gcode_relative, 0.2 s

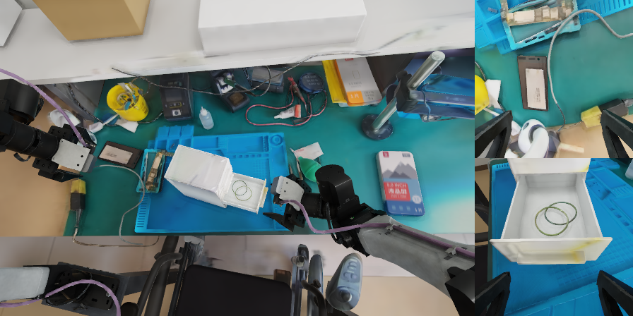R 291 -53 61, 10 85 -52, 99 -13 -2, 76. L 300 432 164, 13 -14 -98, -98 12 -15, 80. Camera 141 -45 698, 37 15 -92, 17 -98 -9

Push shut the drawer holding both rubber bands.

T1 G91 G1 X0.5 Y17.3 Z-0.6 A0.2 B-0.2 C-0.1 S76.4
T2 G91 G1 X0.0 Y0.0 Z0.0 A0.0 B0.0 C0.0 S80.5
